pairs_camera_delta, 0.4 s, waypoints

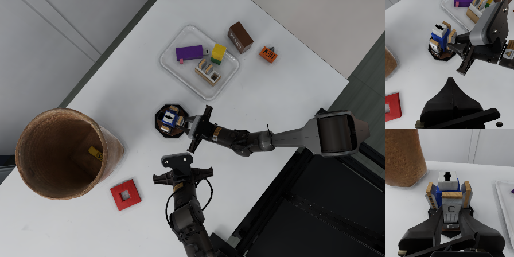R -33 -18 853, -82 -28 49, 39 -91 14, 26. L -30 98 753, -8 -46 88, 99 -13 2, 0. Camera 938, 0 -7 -100

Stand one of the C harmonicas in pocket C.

R: position x=+0 y=+3 z=+10 rotation rx=+3.6 ry=+1.9 rz=-0.2 grip=-26 | L: position x=+0 y=+0 z=+0 rotation rx=-0.1 ry=+0.1 rz=+0.0
